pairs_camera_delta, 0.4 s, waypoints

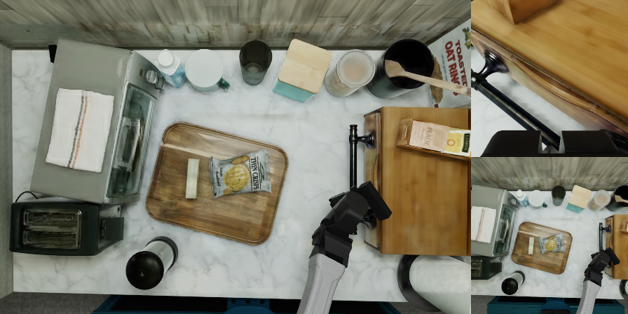R 321 111 957, 62 -39 68, 56 83 -4, 0. Camera 1059, -1 -4 -100

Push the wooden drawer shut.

position x=+17 y=-4 z=+14 rotation rx=-0.8 ry=-0.3 rz=-0.6 grip=+2
